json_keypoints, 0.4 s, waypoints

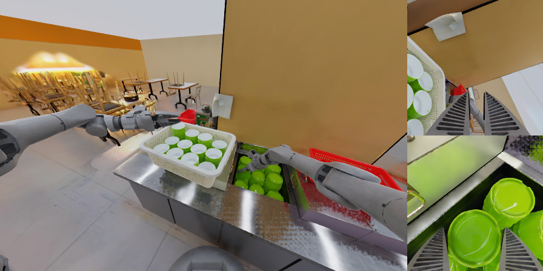R 684 -304 -5, 45 20 -87, 39 -92 -1, 109. L 592 154 486, 26 -96 -3, -31 -11 94, 28. Base. Camera 53 24 729, 84 0 -54, 0 -100 0
{"right": {"points": [630.0, -328.1, 99.2, 658.5, -244.8, -4.8, 709.6, -363.5, -5.6]}, "left": {"points": [560.3, 270.1, 489.1, 584.5, 151.7, 508.2, 599.4, 157.1, 463.0]}, "base": [0.0, 0.0, 0.000]}

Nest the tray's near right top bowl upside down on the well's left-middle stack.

{"right": {"points": [628.8, -326.9, 99.5, 653.7, -239.0, -5.0, 709.7, -366.9, -6.0]}, "left": {"points": [559.4, 269.0, 489.5, 583.7, 150.3, 508.4, 599.7, 156.6, 461.4]}, "base": [-0.7, -0.3, -0.001]}
